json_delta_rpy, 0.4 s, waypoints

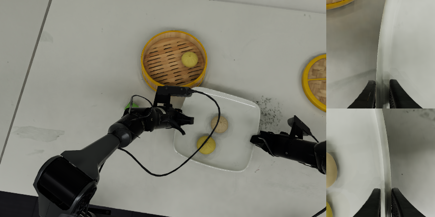R 296 -153 86, 30 61 -74, -13 -74 -66, 9. L 335 76 85, 36 -43 -83, -13 -90 41, 10. Camera 5 78 1024, 35 5 -94, 14 -99 0

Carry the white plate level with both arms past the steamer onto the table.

{"right": {"position": {"x": -15.4, "y": 157.9, "z": 8.4}, "rotation": {"roll": 0.0, "pitch": 0.0, "yaw": -0.3}, "grip": 0.00}, "left": {"position": {"x": -15.4, "y": 156.7, "z": 5.9}, "rotation": {"roll": 0.1, "pitch": -0.1, "yaw": -0.9}, "grip": 0.00}}
